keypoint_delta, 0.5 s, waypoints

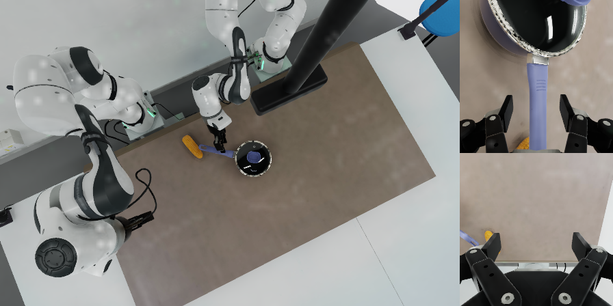R -297 768 -117, 1 100 1, -90 2 -43, 88. L -29 1080 183, 22 80 -55, -11 -54 -83, 60. Camera 1192, 0 99 14, 100 0 0

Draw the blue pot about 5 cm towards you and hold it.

L499501498505495500504494489
